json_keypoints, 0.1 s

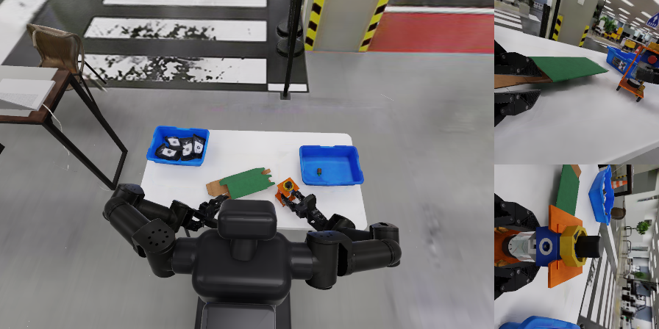R 417 -191 75, 75 57 -34, 60 -80 0, 44. L 381 115 41, 68 -60 -43, -57 -5 -82, 20. Camera -150 -28 1323, 50 3 -86, 5 -100 -1
{"right": {"points": [326.9, -259.1, 115.8, 397.9, -165.5, 75.4, 436.4, -216.4, 75.6]}, "left": {"points": [299.5, 186.7, 92.7, 369.0, 113.9, 24.3, 392.0, 116.0, 57.5]}}

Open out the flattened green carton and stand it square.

{"right": {"points": [326.8, -259.1, 111.7, 410.9, -183.0, 71.3, 423.0, -198.9, 71.4]}, "left": {"points": [300.3, 186.5, 92.4, 370.0, 113.7, 24.3, 392.7, 115.8, 57.0]}}
